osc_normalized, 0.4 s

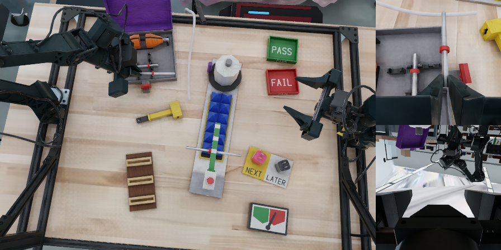R 56 -224 193, 32 95 3, -94 32 -8, 80. L 139 208 64, 6 -63 -77, -100 -10 0, 6. Camera -258 27 964, 26 2 -97, 8 -100 0

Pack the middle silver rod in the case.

[0.000, 0.000, 0.000, 0.000, 0.000, 0.000, -1.00, 0.094, 0.228, -0.111, -0.046, 0.005, 0.092, 1.00]
